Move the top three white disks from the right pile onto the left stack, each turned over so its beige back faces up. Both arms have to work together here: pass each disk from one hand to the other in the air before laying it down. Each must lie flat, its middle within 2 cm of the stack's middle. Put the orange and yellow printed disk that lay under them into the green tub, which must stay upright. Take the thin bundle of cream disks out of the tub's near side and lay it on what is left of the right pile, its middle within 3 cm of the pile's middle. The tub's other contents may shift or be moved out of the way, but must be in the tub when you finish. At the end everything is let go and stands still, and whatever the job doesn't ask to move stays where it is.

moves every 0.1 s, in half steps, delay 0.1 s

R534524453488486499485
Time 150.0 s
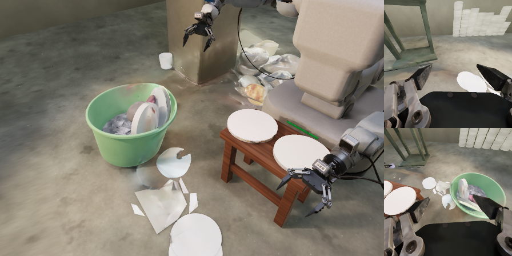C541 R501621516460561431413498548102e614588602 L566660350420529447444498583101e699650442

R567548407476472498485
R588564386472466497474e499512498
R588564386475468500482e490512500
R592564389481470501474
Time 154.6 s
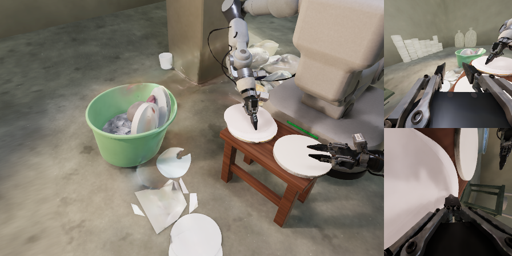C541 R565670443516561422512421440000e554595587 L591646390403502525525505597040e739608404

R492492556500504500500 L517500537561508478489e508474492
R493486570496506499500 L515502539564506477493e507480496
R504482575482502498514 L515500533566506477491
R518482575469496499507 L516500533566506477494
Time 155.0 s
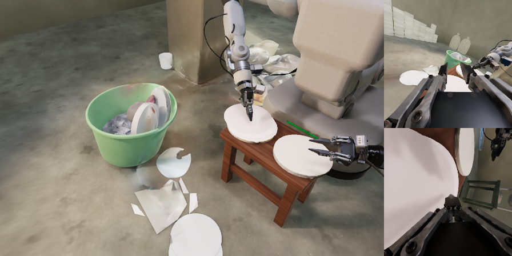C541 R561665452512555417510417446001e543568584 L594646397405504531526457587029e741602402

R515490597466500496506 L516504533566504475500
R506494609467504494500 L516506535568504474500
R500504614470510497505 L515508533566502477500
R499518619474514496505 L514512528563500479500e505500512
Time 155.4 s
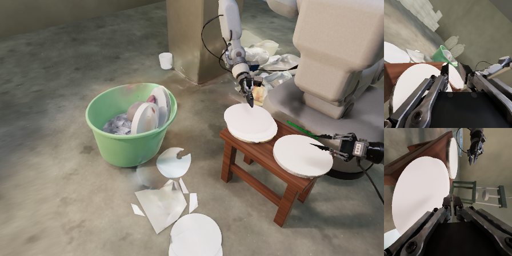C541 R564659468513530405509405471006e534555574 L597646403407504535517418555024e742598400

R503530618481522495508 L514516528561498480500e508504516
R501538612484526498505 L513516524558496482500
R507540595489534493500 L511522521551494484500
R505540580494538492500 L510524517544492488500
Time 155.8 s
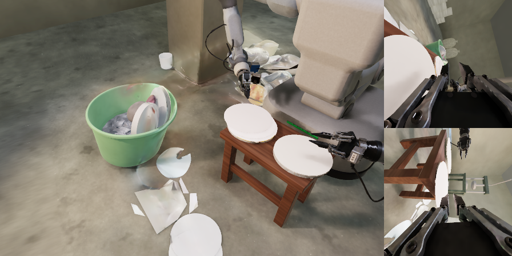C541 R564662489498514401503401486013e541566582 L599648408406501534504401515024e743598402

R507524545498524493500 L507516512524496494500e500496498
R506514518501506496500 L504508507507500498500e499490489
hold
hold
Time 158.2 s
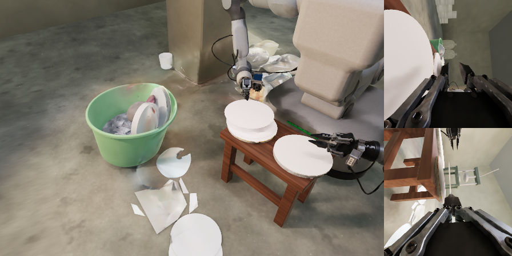C541 R562663485492498400495400503001e554581591 L600650410405500532500400500024e743598402

R497422446492486440499
R504422419495488429499
R508424401497490421499
R513422390499492415499
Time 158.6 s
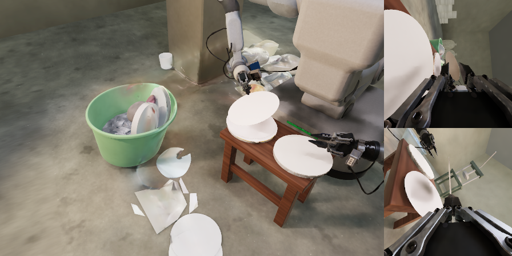C541 R560649473499496400451413504001e545572586 L600650410405500532500400500024e743598402

R516424387501492414499
R518428395503492414499
R520434404503494412499
R522448421505494406499
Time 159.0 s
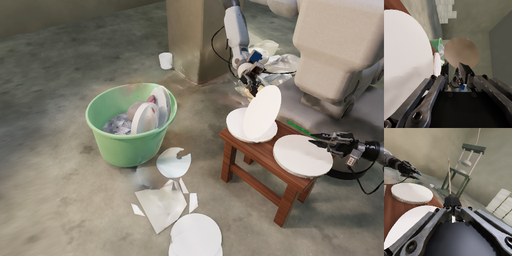C541 R562638452500501400408460500001e544571585 L600650410405500532500400500024e743598402

R521456433503494398499
R519476449503494389499
R519490457503494381499e542570521
R516514471503494373499e550580521
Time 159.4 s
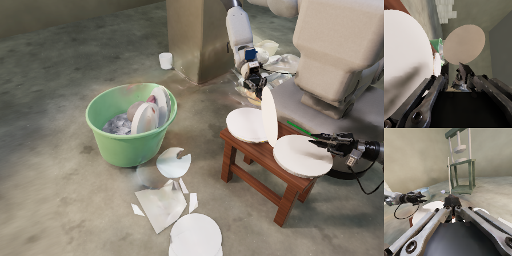C541 R565634441504505400403523497001e548577587 L600650410405500532500400500024e743598402

R513530483504496371499e553584518
R507550498505496373499e551580511
R504560507506496384499
R501564513507496407499
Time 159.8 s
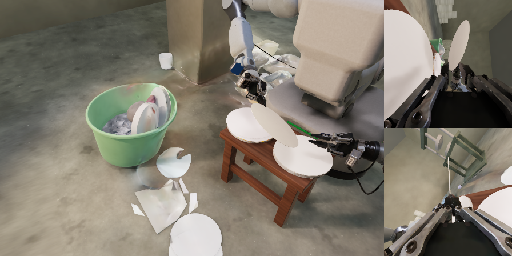C541 R568641439511503401456590497002e557592590 L600650410405500532500400500024e743598402

R502560515506498419499
R500536510503500455499
R501514504501500488499e514512501
Re510504502
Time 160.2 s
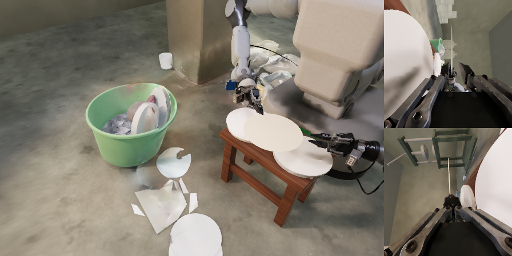C541 R568650441513500401500600500002e561599590 L600650410405500532500400500024e743598402

hold
R503502503
R504502501
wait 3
L491500502
L484500504
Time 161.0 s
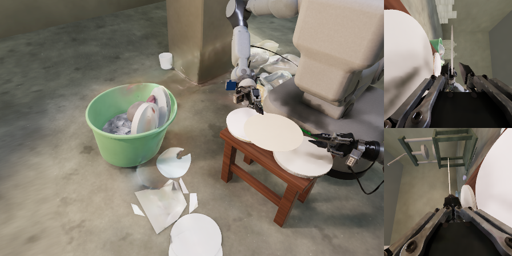C541 R568650441513500401500600500002e562600590 L600650410405500532500400500024e743598402

L471500509500500500493
L464500514500500500493e484520488
L468496513500500500492e484514483
L476498513
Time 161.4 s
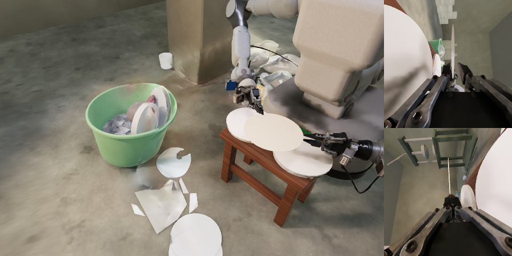C541 R568650441513500401500600500002e562600590 L595651411405500532500400500018e741602401

L485498509500500500483
L491498504500500500484
L496500501500500500492e495498488
Le497496489
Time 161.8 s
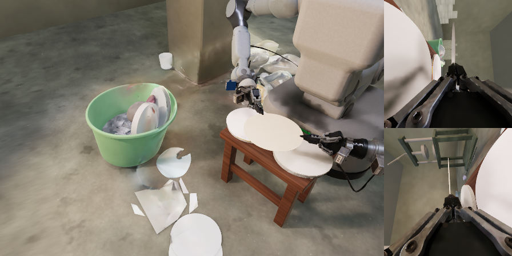C541 R568650441513500401500600500001e562600590 L592651412405501532499400501002e740603400

R502500500500500500514
R502500500500500500514
R500500500500500500512
hold
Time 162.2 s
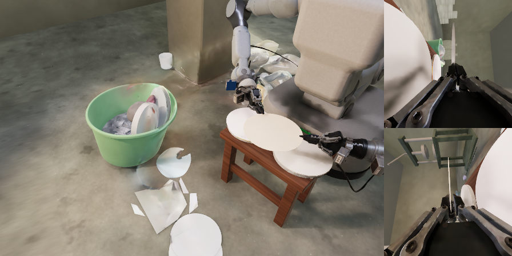C541 R568650441513500401500600500012e562600590 L592650412405501532500400501002e739603399

hold
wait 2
R496500516 L517500496
R494500532 L533500492
R495512536506498526500 L564516483499500496499
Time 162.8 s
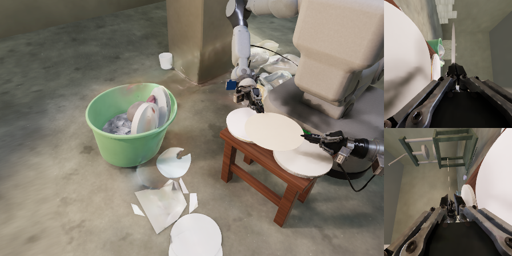C541 R568650442513499401500600499014e561598591 L594650412405500532500400500002e740600399

R494520532512496550500 L587528474498500491499
R498522526513492573500 L596546472495500486499
R499522522511490587500e471442499 L593550474495500486499
R498524524510488593500e472444495 L575552480497500489499
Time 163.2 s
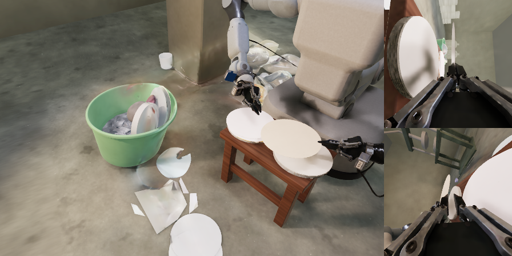C541 R567655449514513402459591506014e555586591 L610655408405505532495400502002e743588395

R496522526509486597500 L558550482498500491499
R497520530505484594500 L536540486
R498516532502484591500 L525536492499498496499
R496518540499486586500 L512520495494498482514
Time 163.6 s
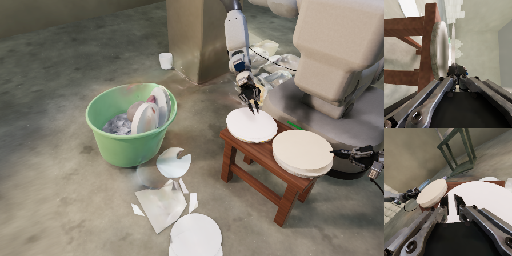C541 R565660454509526404409541503014e549576589 L620663405406510532490401503002e743583394

R497514545497486580500 L505508497489500468508
R496516550495486577500 L499496506485504459510
R495514554492488574500e493488494 L498492510483502452500e537442557
R494514558490488572500 L508484502486502464505
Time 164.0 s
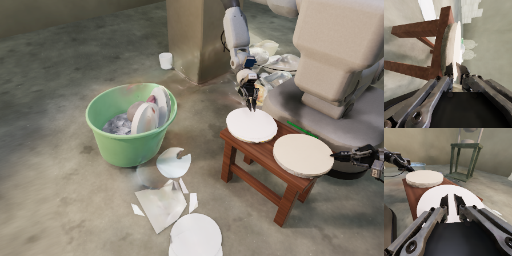C541 R564662463503525403402481492014e544570586 L622668404412537530465407511011e744572394

R489514559490490574500 L514478495491502479500
R487510561487488577500 L537486485497500495500
R491510562485488577500 L552482480500500506500
R489514559487488577500e551524535 L553488478502498509500
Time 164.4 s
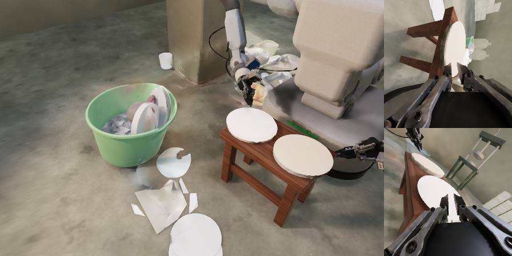C541 R563662474500515401428431489014e546571587 L626664403417547529455412516015e750567405

R488516555487490577500e560526540 L538486481503498511500
R482518545490492572500 L519492490502500507500
R485522535494492566500 L510502492
R485522519494492556500e544528521
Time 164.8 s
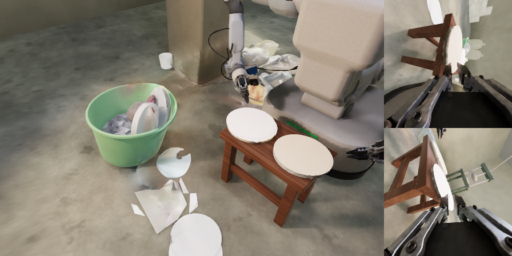C541 R562665484503507400475404492014e556576593 L632662401414542529460409514015e752566410

R487524509497494545500e543530519
R487514501500500525500
R490504500500502508500
R494500499
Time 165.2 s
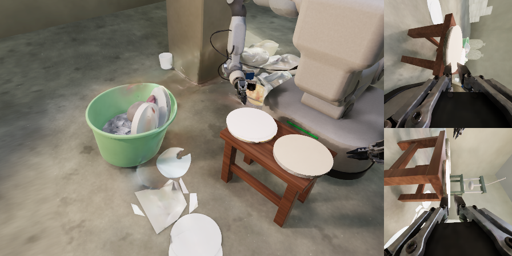C541 R561669486505507400500400493014e562580596 L633662400414542529460409514015e752566410

hold
hold
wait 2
R500508494494500500500
R500516490490500500500
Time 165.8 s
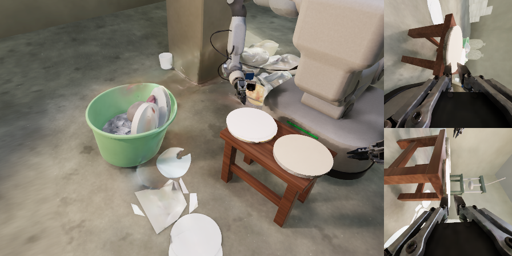C541 R561669486505506400500400494014e563582596 L633662400414542529460409514015e752566410

R499518481490502500500
R497512472494502500500
R499504473
R500502477
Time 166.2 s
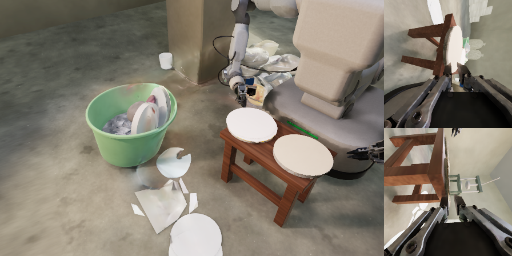C541 R561672482504500400500400500014e570591597 L633662400414542529460409514015e752566410

R501500486498498500485
R502500490498500500485
R501500496500500500492
hold
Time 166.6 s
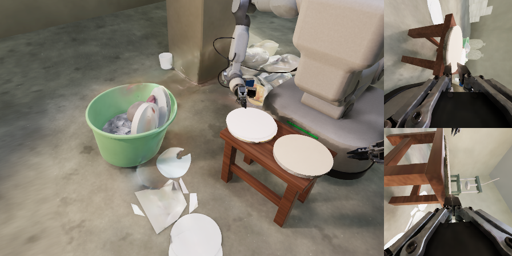C541 R561672479504499400500400501002e570593597 L633662400414542529460409514015e752566410

hold
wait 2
R500486500 L485494502506490508500
R500470500 L470488505512482517500
R500444492497496489499 L466488512513482522506
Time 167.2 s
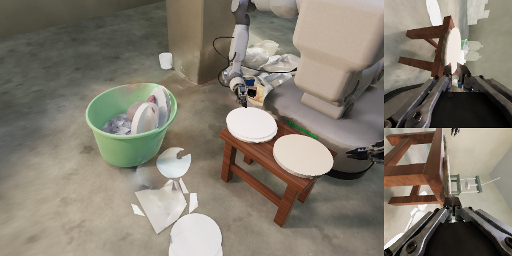C541 R561670479504500400500400500002e569591597 L631661400411538526463407510015e752567409

R502428484494494476499 L466490512514484520506
R503420462494494459499 L466492512512486517507
R507420446498492444499 L466490512510488517500
R512420427502494428499 L466490512509492515500
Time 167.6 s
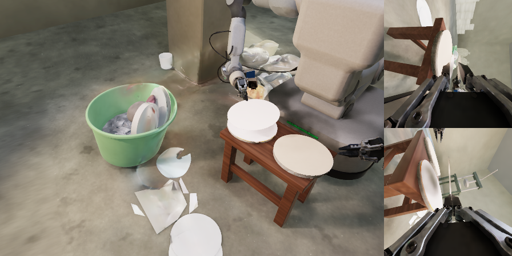C541 R560657474506496400477403503002e561582595 L624658402404523518476403499022e751572407

R515424415504496419499e460474480 L466490512507496514500
R525428409506496411499e468484482 L465488510505498514500
R521428408507498407499 L465490510505500512500
R525434418507498405499 L465488510503502511500
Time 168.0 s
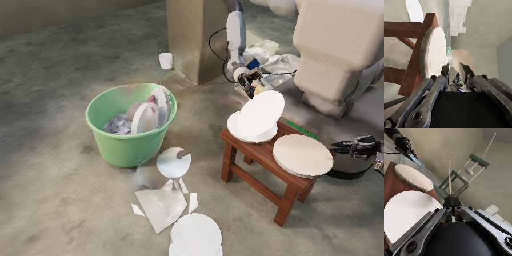C541 R561644457504498400424435498002e552577591 L617656404402513516486401494023e749579404

R525440424508498401499 L467488510501504511500
R522452436507498397499 L467490510500506510500
R522460444507496390499 L467490510498508510500
R519478455504496384499e530550512 L469490509496508507500
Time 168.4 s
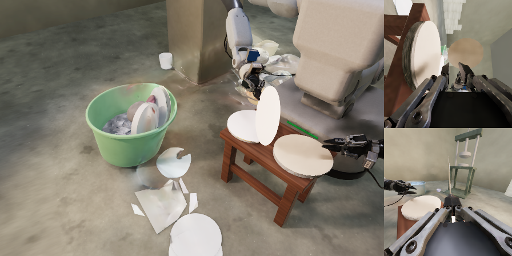C541 R564636445504503400400496496002e550578589 L611654406402506520493400494023e747585402

R517490463504498375499e541566517 L469490509496508507500
R512510476505498373499e548572514 L471492509497510505500
R508524485504496377499e547574510 L473492508497510505500
R501544496504498386499 L476494506495508505500
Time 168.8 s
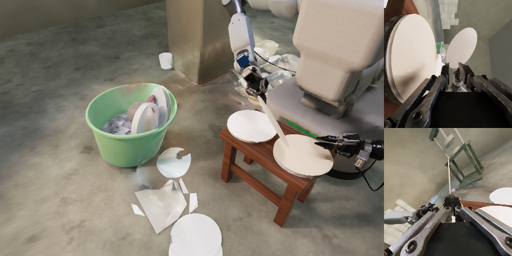C541 R568638439509504400428570497002e555587591 L605651408403502526497400496023e744591400

R499558506506498401499 L478494507495508503500
R500560510506498419499 L482496506498506501500
R499554512505498431499 L486496505498506501500
R499532506503498462499 L493500504
